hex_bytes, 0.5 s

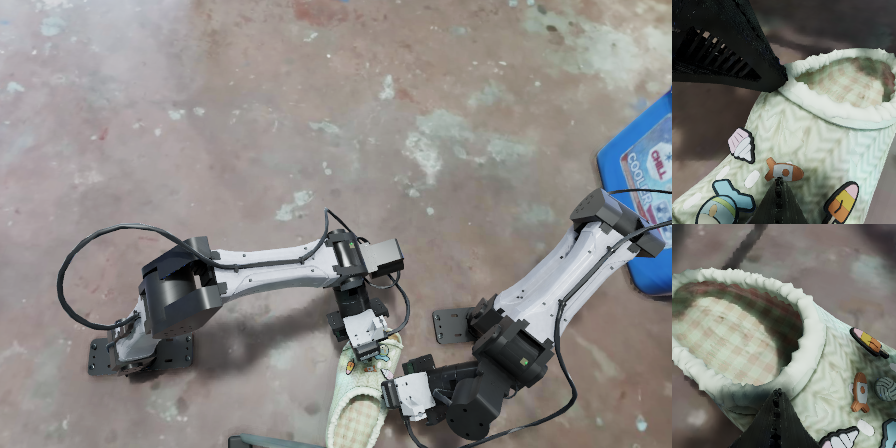R 126 778 -26, -73 67 -16, -23 -3 97, 0. L 93 782 41, 28 53 -80, -95 2 -32, 0. Camera 883, 4 93 35, 100 -4 0

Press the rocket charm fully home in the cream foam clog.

7FB809809800800800FFF70E81E8F77BB81A783FFF
